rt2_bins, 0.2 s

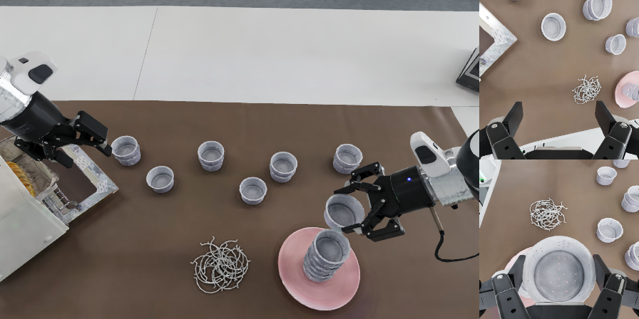R 412 -198 225, 0 72 -69, 100 0 -1, 78. L 492 298 291, 2 -34 -94, 7 -94 34, 88. Camera 151 16 792, 56 -2 -83, 0 -100 2

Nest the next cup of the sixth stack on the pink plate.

0 119 132 119 128 128 128 148 128 128 128 128 128 128 1
